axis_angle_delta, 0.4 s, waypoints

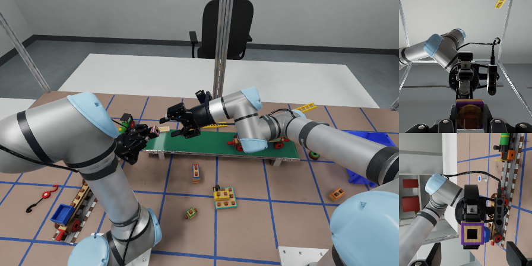R 380 195 373, -8 90 -43, 2 -43 -90, 73. L 379 244 349, 10 -90 43, 99 9 -4, 31. Camera -110 57 897, 67 3 -74, 6 -100 1

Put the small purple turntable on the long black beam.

right position: 0.2 -0.5 0.2; rotation: -0.01 0.50 -0.86 0.2; gripper: 7.2
left position: 0.0 0.0 0.0; rotation: -0.05 0.44 0.90 0.1; gripper: 0.0
